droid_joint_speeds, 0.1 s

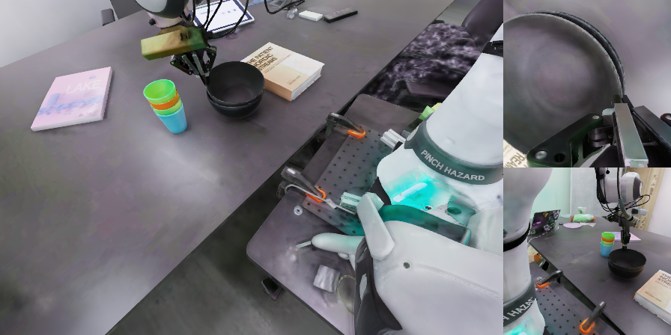R joints 6 27 2 -117 -16 137 72, 567 48 105, -8 -19 -98, 78 60 -18, 4. Camera 107 370 472, 38 -39 -84, -77 -63 -5

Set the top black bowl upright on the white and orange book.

[-0.12, -0.39, -0.04, -0.04, 0.05, -0.22, -0.22, 1.00]
